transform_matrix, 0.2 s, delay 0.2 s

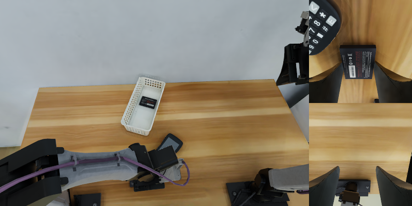R 269 -373 322, 48 0 -88, 0 -100 0, 59. L 77 85 14, 0 -14 -99, -100 -3 0, 49. Camera -47 72 742, 52 -7 -85, -8 -100 4
right matrix: 0.878 0.002 0.479 0.269 0.002 -1.000 0.001 -0.373 0.479 0.000 -0.878 0.322; gripper: 0.059
left matrix: 0.029 -1.000 0.004 0.077 -0.990 -0.029 -0.138 0.085 0.138 0.000 -0.990 0.014; gripper: 0.049

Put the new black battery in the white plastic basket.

right matrix: 0.877 0.002 0.480 0.269 0.002 -1.000 0.001 -0.373 0.480 0.000 -0.877 0.323; gripper: 0.060
left matrix: -0.009 -1.000 -0.008 0.095 -0.990 0.010 -0.137 0.087 0.137 0.006 -0.991 0.080; gripper: 0.006
